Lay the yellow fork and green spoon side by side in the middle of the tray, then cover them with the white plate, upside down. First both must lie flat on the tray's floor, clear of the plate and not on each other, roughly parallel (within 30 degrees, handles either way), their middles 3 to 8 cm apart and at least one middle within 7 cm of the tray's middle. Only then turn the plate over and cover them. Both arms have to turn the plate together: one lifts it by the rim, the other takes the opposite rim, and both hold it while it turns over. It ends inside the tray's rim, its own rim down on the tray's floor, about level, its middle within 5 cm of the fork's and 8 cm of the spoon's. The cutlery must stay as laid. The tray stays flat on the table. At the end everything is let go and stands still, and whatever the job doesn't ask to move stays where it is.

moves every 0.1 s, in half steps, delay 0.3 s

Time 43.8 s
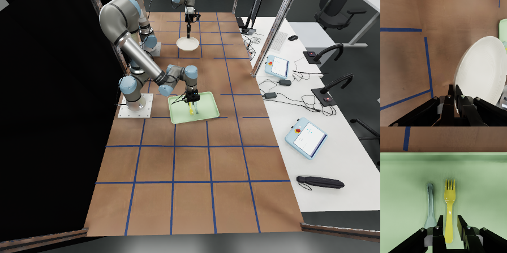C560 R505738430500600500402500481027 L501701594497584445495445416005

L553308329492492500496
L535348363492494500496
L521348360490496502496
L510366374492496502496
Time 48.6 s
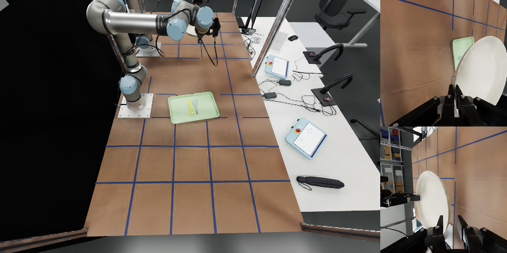C560 R517642499498566575501575434027 L516652552501580440501440420005

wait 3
R500510508500500502505
R500516516500500502505
R500524524500500502505
R501528528500500502505
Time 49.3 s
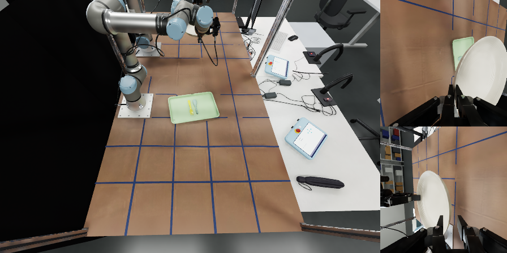C560 R517642499498566575501575434027 L516652552501580440501440420005

R501530528
R500524522
R500522520
R500520518
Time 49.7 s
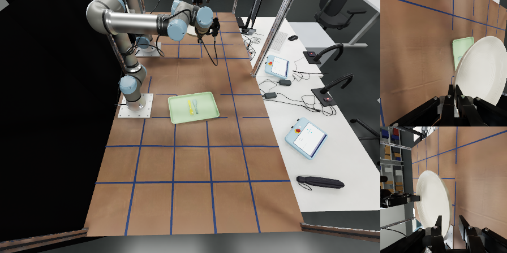C560 R517644501498566575501575434032 L516652552501580440501440420005

R500520518
R500520518
R500520518
R500518518
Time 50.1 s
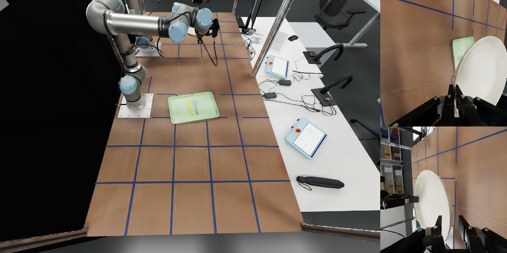C560 R517646504497566575501575434032 L516652552501580440501440420005

R500516516
R500516514
R500514512
R500514512
